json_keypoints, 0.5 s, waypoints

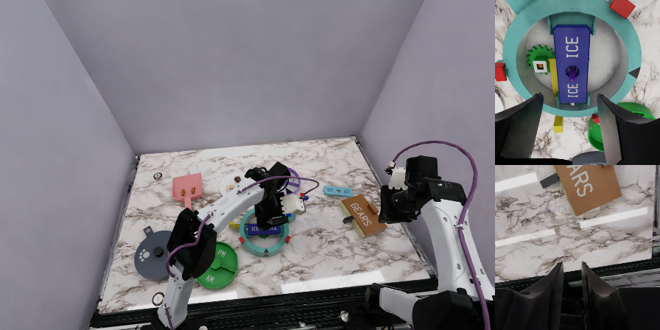R 220 -372 204, 41 -8 -91, -17 -98 0, 20. L 297 -11 109, -1 -26 -96, -100 4 0, 60. Camera -100 73 882, 65 -4 -76, -9 -100 -2
{"right": {"points": [171.2, -363.1, 312.9, 223.8, -352.4, 203.7, 216.8, -391.8, 203.9]}, "left": {"points": [297.9, 20.4, 225.1, 257.2, -9.6, 109.3, 336.9, -13.0, 109.6]}}

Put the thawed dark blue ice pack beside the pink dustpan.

{"right": {"points": [171.2, -363.1, 312.8, 223.6, -352.2, 203.5, 216.5, -391.9, 203.6]}, "left": {"points": [298.2, 17.9, 212.4, 257.2, -11.3, 96.2, 337.6, -14.4, 96.5]}}
